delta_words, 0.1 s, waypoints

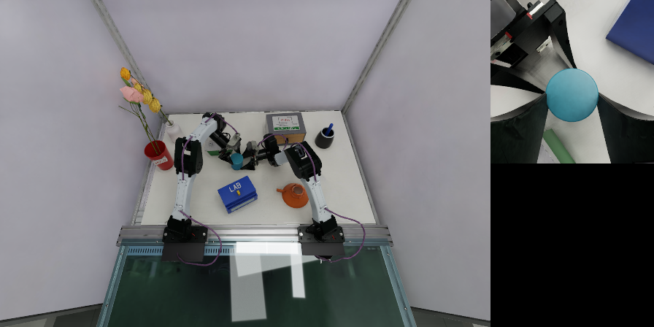R -54 942 541, -97 11 -20, 21 3 -98, 58. L -79 886 541, 68 60 -43, -52 -2 -85, 67. Camera 962, -3 87 50, 100 3 0

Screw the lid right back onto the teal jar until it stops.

R left 1 near 8 tipnear 2 ccw 1 close 6 L left 3 down 7 near 14 tipnear 1 cw 3 tipleft 1 open 20
